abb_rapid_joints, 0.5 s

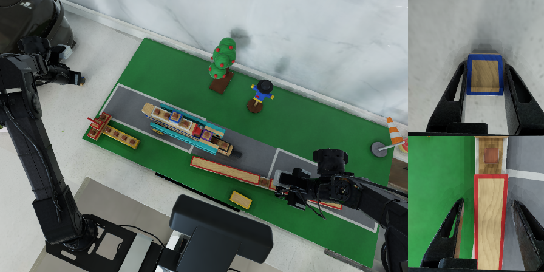R joints 15 104 -60 23 19 -78, 303 -190 57, -3 40 -92, 100 6 0, 49. L joints 41 131 -99 20 -22 21, 426 625 13, 40 7 -91, 18 -98 0, 31. Camera 179 19 740, 27 10 -96, 35 -94 0
T_ROB_R: MoveAbsJ [14.8,103.6,-60.4,23.0,18.6,-78.3], vmax, fine, tool0;
T_ROB_R: g_MoveTo 48.8;
T_ROB_L: MoveAbsJ [40.7,131.4,-98.8,19.7,-21.7,21.2], vmax, fine, tool0;
T_ROB_L: g_MoveTo 30.9;

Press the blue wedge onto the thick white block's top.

T_ROB_R: MoveAbsJ [10.9,95.4,-58.6,26.8,20.1,-73.5], vmax, fine, tool0;
T_ROB_R: g_MoveTo 49.1;
T_ROB_L: MoveAbsJ [38.0,125.8,-105.5,33.9,-22.2,26.4], vmax, fine, tool0;
T_ROB_L: g_MoveTo 0.0;
